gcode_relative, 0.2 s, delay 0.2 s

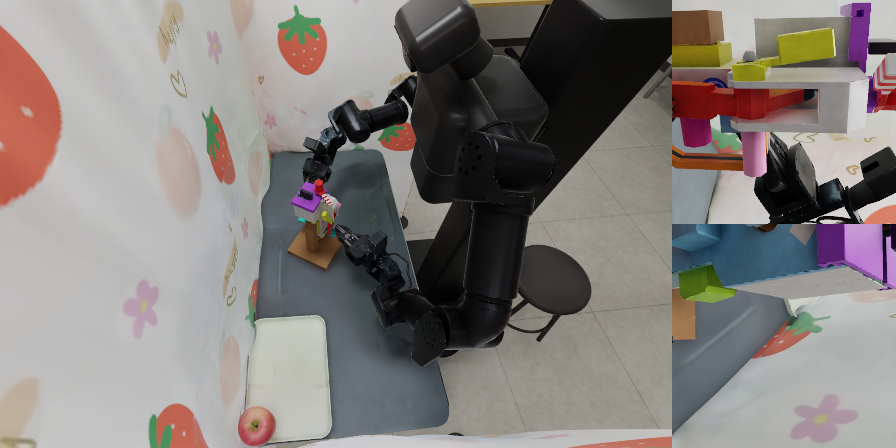R 357 -80 156, 47 73 -49, 83 -55 -2, 0. L 261 47 139, 61 -79 -1, -79 -61 -1, 0. Camera 323 575 956, -5 -56 -83, -100 10 0

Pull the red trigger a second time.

T1 G91 G1 X-9.2 Y-5.2 Z3.6
T2 G91 G1 X0.5 Y0.2 Z0.6 A-0.1 B-0.1 C0.2 S0.0
